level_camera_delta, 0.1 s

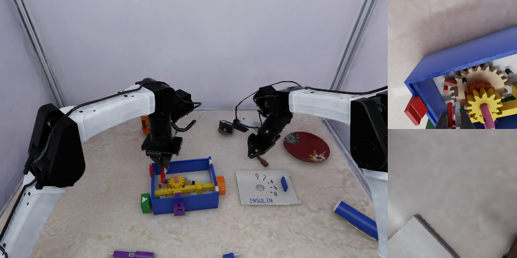R 192 599 588, -28 95 9, 66 13 74, 19. L -89 561 508, -1 100 -1, 98 0 -18, 11. Camera 665, 0 64 77, 100 0 0

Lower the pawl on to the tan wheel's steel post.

R519498513493515486503 L504510509506499497495
